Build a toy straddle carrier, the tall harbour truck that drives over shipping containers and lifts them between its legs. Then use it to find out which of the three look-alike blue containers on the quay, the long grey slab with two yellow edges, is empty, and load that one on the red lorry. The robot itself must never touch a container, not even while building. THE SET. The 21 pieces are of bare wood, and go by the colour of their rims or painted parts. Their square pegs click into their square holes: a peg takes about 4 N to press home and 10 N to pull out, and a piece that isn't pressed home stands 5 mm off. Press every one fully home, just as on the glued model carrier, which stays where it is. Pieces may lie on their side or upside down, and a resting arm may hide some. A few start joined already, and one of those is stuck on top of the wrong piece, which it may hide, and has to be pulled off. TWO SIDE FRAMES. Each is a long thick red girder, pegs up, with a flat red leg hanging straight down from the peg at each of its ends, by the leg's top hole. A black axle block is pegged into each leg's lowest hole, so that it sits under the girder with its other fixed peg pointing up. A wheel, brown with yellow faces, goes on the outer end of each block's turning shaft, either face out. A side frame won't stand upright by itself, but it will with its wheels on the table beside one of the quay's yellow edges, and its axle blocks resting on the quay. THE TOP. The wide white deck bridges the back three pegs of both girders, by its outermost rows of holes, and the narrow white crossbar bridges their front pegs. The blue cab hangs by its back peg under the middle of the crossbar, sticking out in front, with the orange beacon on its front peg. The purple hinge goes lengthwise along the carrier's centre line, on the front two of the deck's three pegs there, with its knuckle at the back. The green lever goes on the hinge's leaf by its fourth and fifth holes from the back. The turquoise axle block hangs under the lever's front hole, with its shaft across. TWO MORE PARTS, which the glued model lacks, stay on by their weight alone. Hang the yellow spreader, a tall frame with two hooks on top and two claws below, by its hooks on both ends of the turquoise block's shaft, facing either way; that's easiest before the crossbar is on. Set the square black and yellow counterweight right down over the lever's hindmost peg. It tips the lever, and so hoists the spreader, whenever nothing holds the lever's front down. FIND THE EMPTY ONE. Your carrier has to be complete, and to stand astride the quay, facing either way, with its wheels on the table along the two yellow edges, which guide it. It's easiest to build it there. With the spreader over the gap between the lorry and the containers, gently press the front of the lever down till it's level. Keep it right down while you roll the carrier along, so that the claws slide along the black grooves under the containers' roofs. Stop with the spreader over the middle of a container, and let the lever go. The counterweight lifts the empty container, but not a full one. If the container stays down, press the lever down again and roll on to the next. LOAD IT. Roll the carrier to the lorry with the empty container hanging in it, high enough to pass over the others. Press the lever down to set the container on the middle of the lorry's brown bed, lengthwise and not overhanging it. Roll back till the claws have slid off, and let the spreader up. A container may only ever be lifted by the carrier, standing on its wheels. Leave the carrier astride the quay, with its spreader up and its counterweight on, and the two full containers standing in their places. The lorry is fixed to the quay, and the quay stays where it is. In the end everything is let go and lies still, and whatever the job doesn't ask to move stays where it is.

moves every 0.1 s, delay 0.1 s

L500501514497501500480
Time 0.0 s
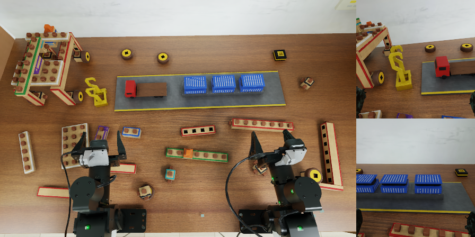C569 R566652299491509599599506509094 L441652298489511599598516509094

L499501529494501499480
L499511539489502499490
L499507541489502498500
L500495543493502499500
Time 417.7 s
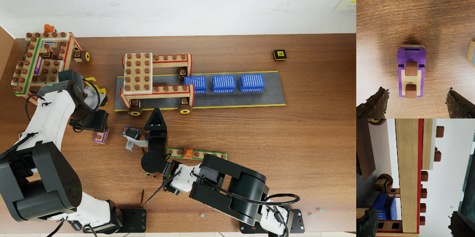C569 R481663319497501600502400502065 L428679310503600499599497485053

L496509495498501502500
L496503497
L496503497
L496503497
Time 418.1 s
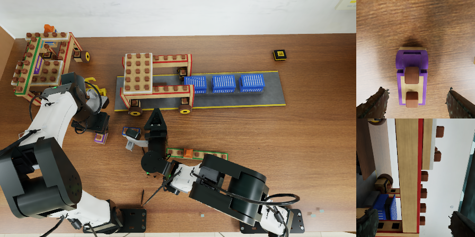C569 R481663319497501600502400502065 L428682309502600497599497483053

L496503497
L497503497
L497503497
L497502496
L498502495
L499502496
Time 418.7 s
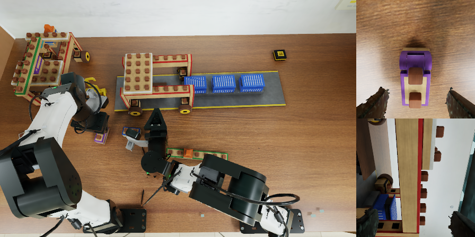C569 R481663319497501600502400502065 L427682309501600498599499483053

L500502497
L501501498
hold
hold
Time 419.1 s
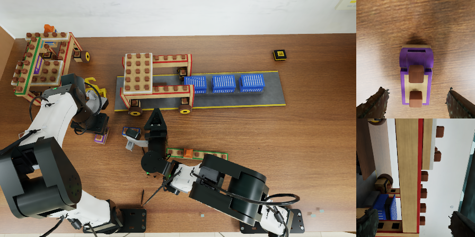C569 R481663319497501600502400502065 L427683308501600497599499483053

hold
hold
L501503501
L502507500499500500500
L502507501499500500500
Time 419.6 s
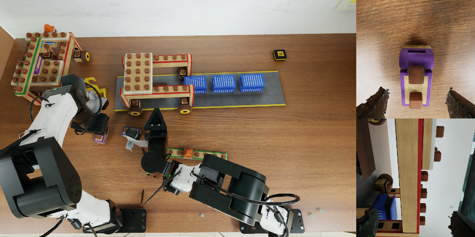C569 R481663319497501600502400502065 L427683309501600497599499483053

L502506503500500501500
L503510502
L503514500
L503518498
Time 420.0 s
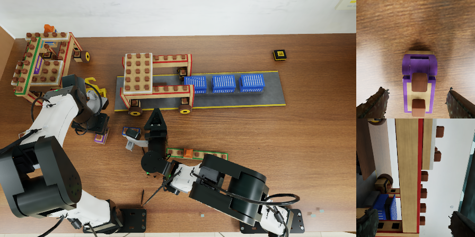C569 R481663319497501600502400502065 L426685310500600499599500483053

L503520498
L503519499
L503518500
L503515501499499500500
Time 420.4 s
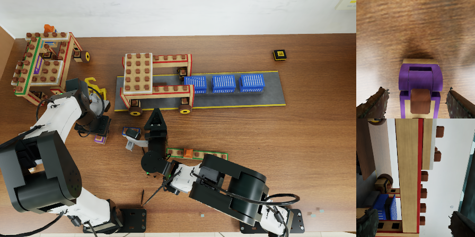C569 R481663319497501600502400502065 L426690310499600499599500483053

L502513502500499500500
L503508501
L503505499
L503504499
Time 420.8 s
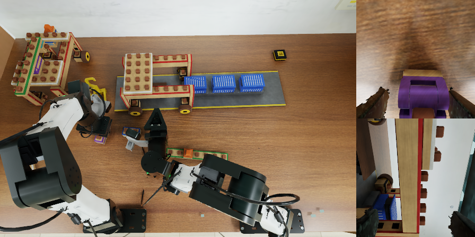C569 R481663319497501600502400502065 L426693310499600500599501483053

L503504499
L503503499
L503503499
L503503499
L503503500
L502501500
hold
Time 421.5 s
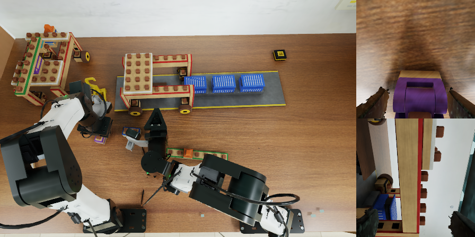C569 R481663319497501600502400502065 L427694310499600499599500484053

hold
hold
L500500500500501500460
L500500500500501500460
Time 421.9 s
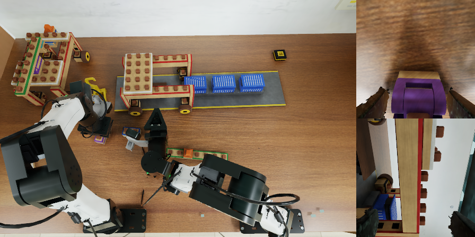C569 R481663319497501600502400502065 L427694310499600499599500484032

L500500500500501500468
L500500500500501500470
L500500500500501500470
L500500500500501500470
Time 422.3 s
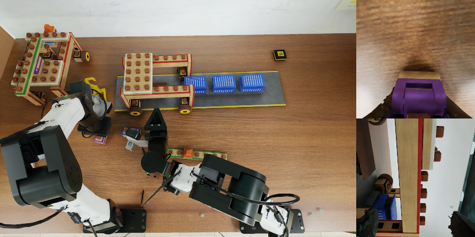C569 R481663319497501600502400502065 L427694310499600499599500484031

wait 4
L498481504503498500490
L496461508506496500490
L495461509509488500490
L492464515515482501490
L493475512516476500490
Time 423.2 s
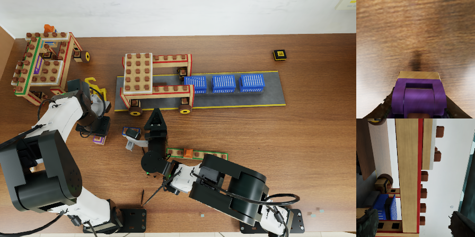C569 R481663319497501600502400502065 L427689309499600499599500487031

L493483508514473498490
L494489503512470496490
L494490503512469495490
L493490503511468494490
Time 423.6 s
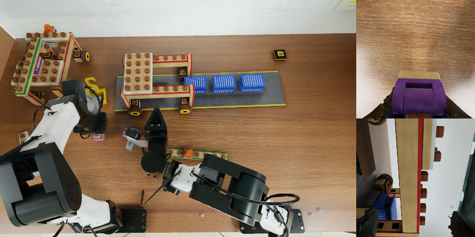C569 R481663319497501600502400502065 L425687312497599512599501513031

L492489503510467493490
L491490505506467493490
L490491506502468492490
L489491506498470493490
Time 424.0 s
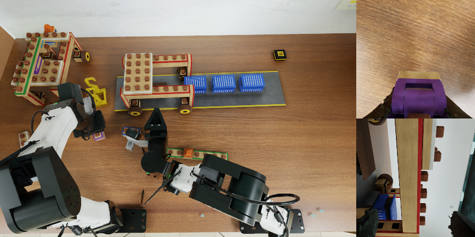C569 R481663319497501600502400502065 L424686311498599514591496540031

L487492508495471494490
L487494508494474496490
L487496508494476497490
L487500508495479498490
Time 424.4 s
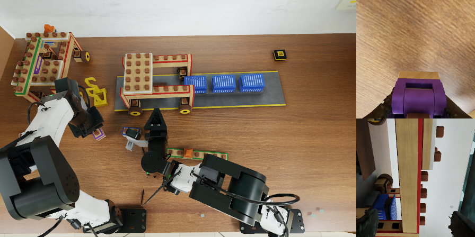C569 R481663319497501600502400502065 L422686312501600505581496558031

L487504508496482499490
L489513504497487500490
L492519500498490501490
L493514499499493501490
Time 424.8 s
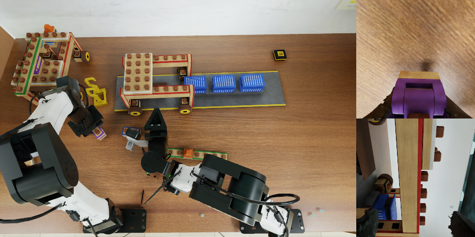C569 R481663319497501600502400502065 L421690313503600499573499568031

L494510496499494501490
L495505496499495501490
L494502497500496501490
L494501498500496501490
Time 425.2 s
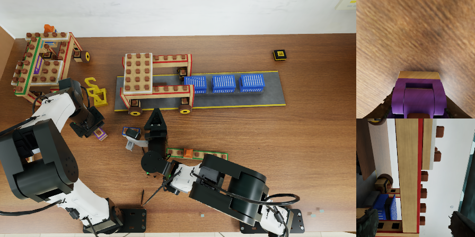C569 R481663319497501600502400502065 L421693313503600498572499570031

L494500498500496500490
L494500498499496500490
L494500498500496500490
L496500499500497501490
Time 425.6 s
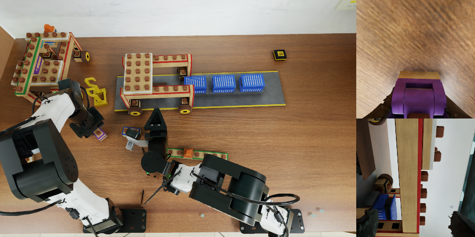C569 R481663319497501600502400502065 L421694313503600498571499570031

L497500499
L497500499
L497500499
L497500499
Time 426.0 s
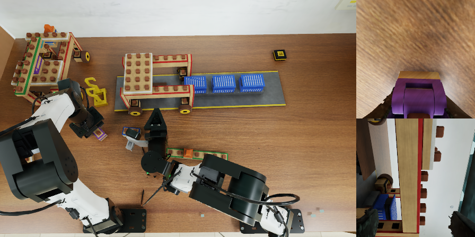C569 R481663319497501600502400502065 L420694312503600498569499572031

hold
L502500501
L503500501
L503500501
L503500501
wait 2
L501498499500500499508
L500497499499500500500
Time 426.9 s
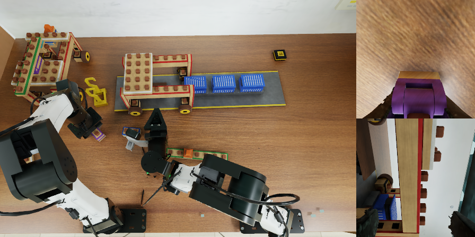C569 R481663319497501600502400502065 L419694312502600498569500573031

L500497499499500500540
L500497500500500500540
L500497500500500500527
L500497500500500500508
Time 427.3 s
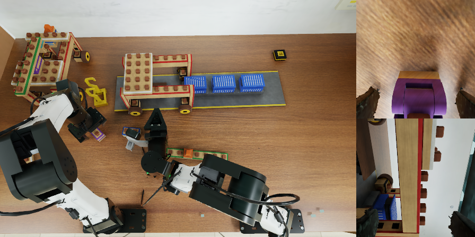C569 R481663319497501600502400502065 L419694312502600498569500573071

L499497500
L499497501
L499497501
L499497502
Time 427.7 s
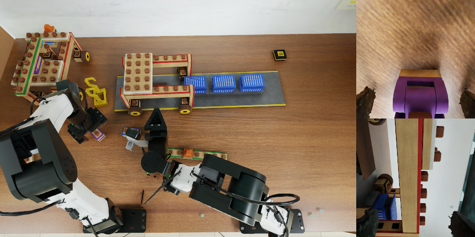C569 R481663319497501600502400502065 L419694312502600497569501573077

L497478507503500501500
L496459511506500502500
L495448514509505501500
L495444513510511500500
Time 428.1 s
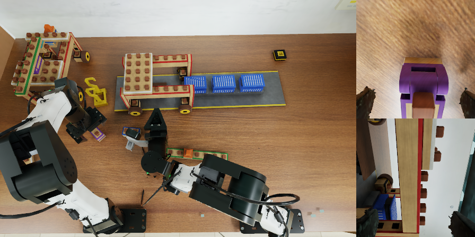C569 R481663319497501600502400502065 L419689311503600495569501573077

L497455508510519497500
L496467505510524495500
L497476502510527494500
L498479503511529494500
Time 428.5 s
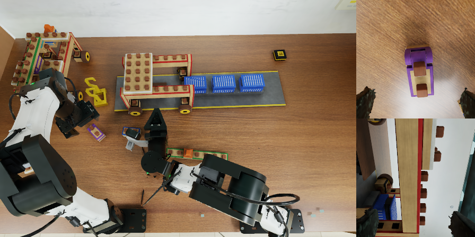C569 R481663319497501600502400502065 L418677311505600500579496562077

L500483501511530494500
L502487498511530493500
L502488499513532494500
L501488499514533495500
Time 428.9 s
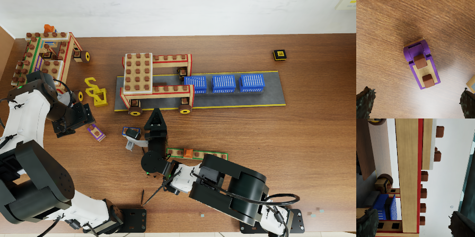C569 R481663319497501600502400502065 L417674310512599505591487539077

L502491497515534495500
L503493496516535495500
L504496495517537496500
L504497497520538497500
